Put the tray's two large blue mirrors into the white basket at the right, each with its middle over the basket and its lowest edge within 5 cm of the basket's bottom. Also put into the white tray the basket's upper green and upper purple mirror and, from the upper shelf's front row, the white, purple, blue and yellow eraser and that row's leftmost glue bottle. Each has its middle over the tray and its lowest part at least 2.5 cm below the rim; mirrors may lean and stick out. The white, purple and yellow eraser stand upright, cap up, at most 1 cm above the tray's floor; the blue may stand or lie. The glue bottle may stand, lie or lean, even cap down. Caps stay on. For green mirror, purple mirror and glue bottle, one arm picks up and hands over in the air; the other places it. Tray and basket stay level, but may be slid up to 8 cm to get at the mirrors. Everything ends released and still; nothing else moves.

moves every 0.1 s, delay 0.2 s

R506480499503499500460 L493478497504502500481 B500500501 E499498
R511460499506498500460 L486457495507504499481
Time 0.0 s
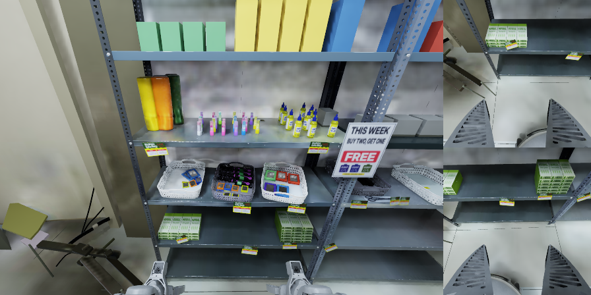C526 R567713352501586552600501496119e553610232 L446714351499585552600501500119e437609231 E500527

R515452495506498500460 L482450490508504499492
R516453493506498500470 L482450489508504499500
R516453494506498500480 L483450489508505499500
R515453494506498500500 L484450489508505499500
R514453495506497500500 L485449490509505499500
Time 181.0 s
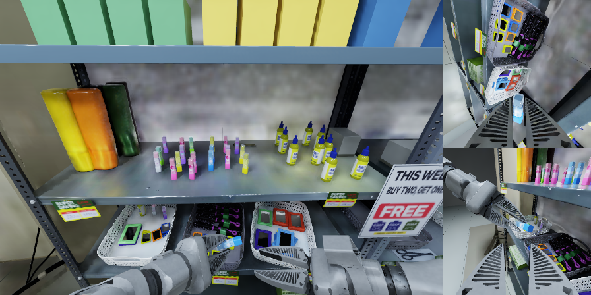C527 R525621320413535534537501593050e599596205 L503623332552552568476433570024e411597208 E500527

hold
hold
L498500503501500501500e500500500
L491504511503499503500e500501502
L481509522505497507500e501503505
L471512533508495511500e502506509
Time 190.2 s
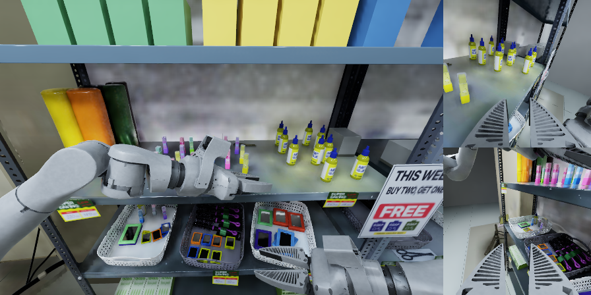C527 R525621320413535534537501593050e599596205 L528582353581541542551484416043e389565278 E500527

L471483536505490508500e495461507
L473483531504491507500e496467504
L475483527504492505500e496474501
L481486520503493503500e497481499
L488492512502496502500e498489499
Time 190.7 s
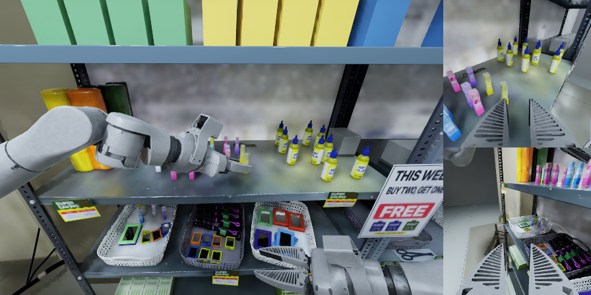C527 R525621320413535534537501593050e599596205 L515577368567549556565497424043e386547284 E500527

L495494506e499495499
L498498503
hold
hold
hold
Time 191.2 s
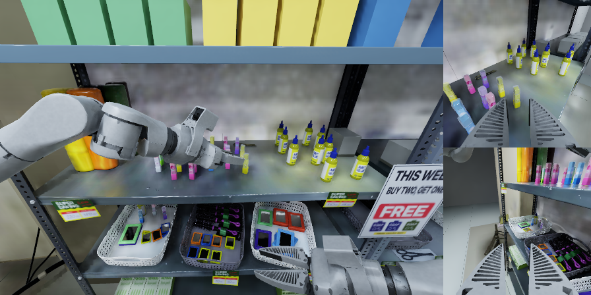C527 R525621320413535534537501593050e599596205 L511574372563549560568501427043e386543284 E500527

L502502505e503505504
L510506513e511518515
L520514519e521533526
L527519521e529542528
L528522517e530541524
L521517509e522529514
L511508502e510514505
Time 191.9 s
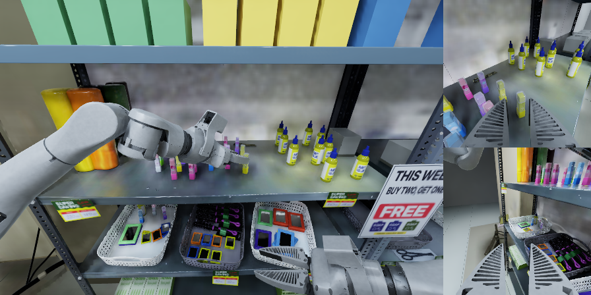C527 R525621320413535534537501593050e599596205 L517579381562549561569502428043e394553293 E500527

L504502499
hold
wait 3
L500500500500500500495
L500500501500500500495
L500500501500500500492
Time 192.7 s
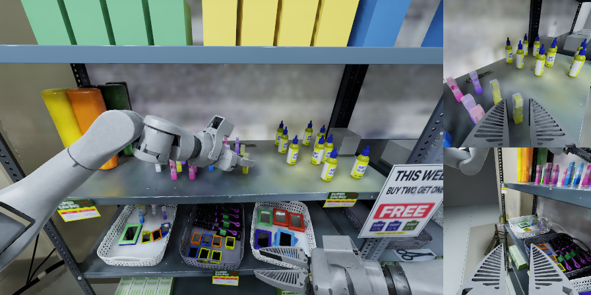C527 R525621320413535534537501593050e599596205 L521583383563549560568501427042e399560296 E500527

L500500500500500500492
L500500500500500500492
L500500500500500500492
L500500500500500500492
L500500500500500500492
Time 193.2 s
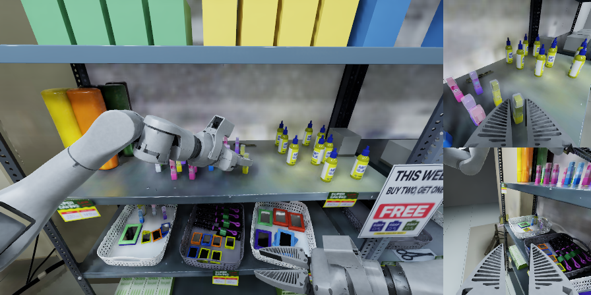C527 R525621320413535534537501593050e599596205 L521583383563549560568501427027e399560296 E500527

L500500500500500500492
L500500500500500500495
L500500500500500500495
L500500500500500500506
hold
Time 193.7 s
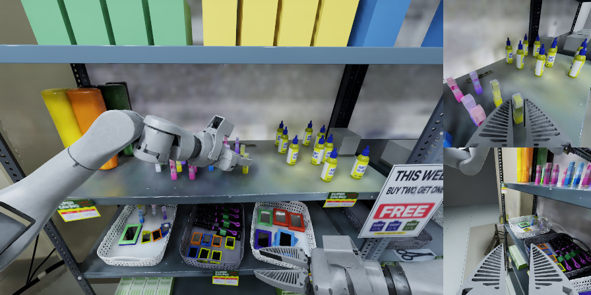C527 R525621320413535534537501593050e599596205 L521583383563549560568501427023e399559297 E500527

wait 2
L500477500
L500454500
L493449492502497499500
L486458482503494498500e483469491
L490479487502496499500e485478490
L493491500502498500500
